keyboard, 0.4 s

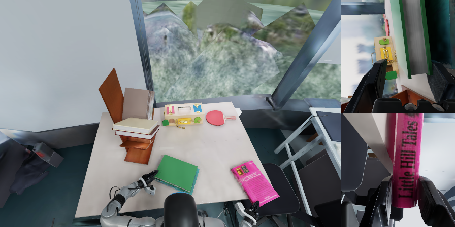R 462 1023 182, 66 7 75, 4 -100 6, 29. L -112 968 334, 75 27 61, -21 96 -17, 47. Camera 1044, -2 76 65, 100 3 0

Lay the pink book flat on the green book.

R> r38 s1 i3 l2 x29 L> a1 s2 k7 j9 z11
